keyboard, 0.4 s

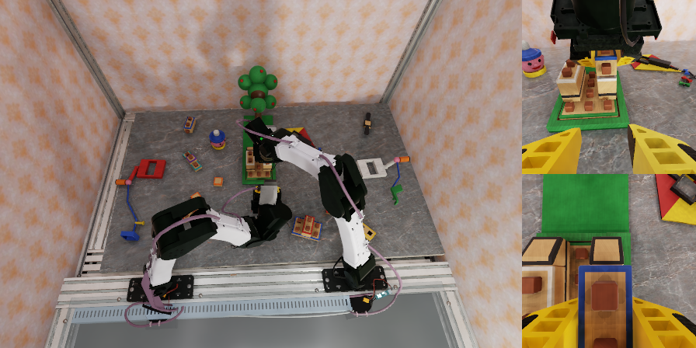R 26 868 609, 0 87 49, 100 -1 2, 31. L 23 864 467, 1 24 97, 100 0 -2, 37. Camera 956, 0 85 52, 100 0 0

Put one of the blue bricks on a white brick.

R> d3 f32 s6 k4 l1 x31 L> x1
